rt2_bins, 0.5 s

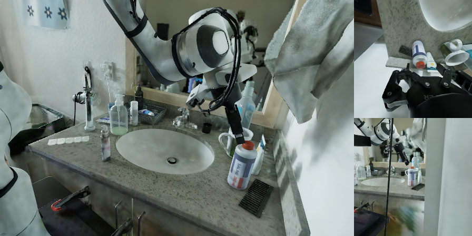R 470 -302 168, 16 -43 -89, 94 35 0, 87. Camera -48 -370 409, 81 45 -39, 52 -85 10

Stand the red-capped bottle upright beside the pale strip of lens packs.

0 131 113 95 128 128 128 0
